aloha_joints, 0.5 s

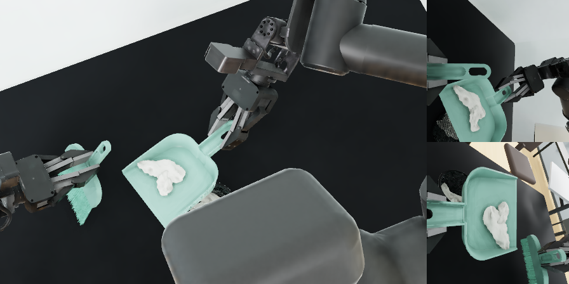R joints -46 -51 67 -105 -35 28 68, 307 -77 147, -44 69 -58, 89 25 -37, 30. L joints 7 38 -5 -102 17 2 -73, 347 160 155, 8 -94 -34, -100 -9 1, 19. Camera 45 48 1128, 25 -10 -96, -38 -93 0
[0.118, 0.661, -0.080, -1.785, 0.291, 0.035, -1.276, 0.18, -0.796, -0.891, 1.163, -1.824, -0.608, 0.487, 1.184, 0.28]

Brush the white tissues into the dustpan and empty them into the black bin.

[0.111, 0.662, -0.087, -1.786, 0.285, 0.035, -1.276, 0.00, -0.785, -1.045, 1.162, -1.856, -0.678, 0.513, 1.340, 0.00]
